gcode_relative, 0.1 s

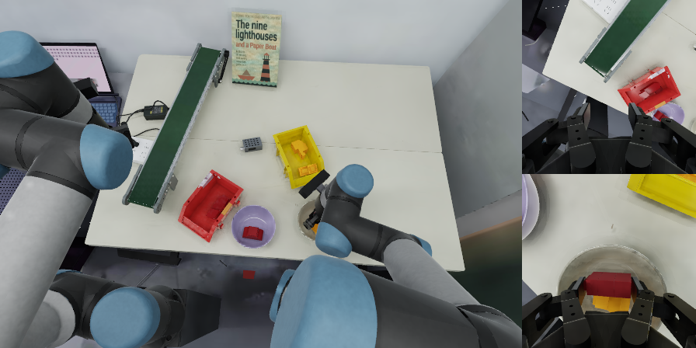R 290 -175 49, -1 13 -99, 72 -69 -10, 53. L 311 313 340, -5 -5 -100, 46 -89 3, 48. Camera 31 -18 931, 41 1 -91, 5 -100 1

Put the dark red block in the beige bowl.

T1 G91 G1 X0.0 Y0.0 Z-1.4 A0.0 B0.0 C0.0 S13.5
T2 G91 G1 X0.0 Y0.0 Z0.0 A0.0 B0.0 C0.0 S47.8
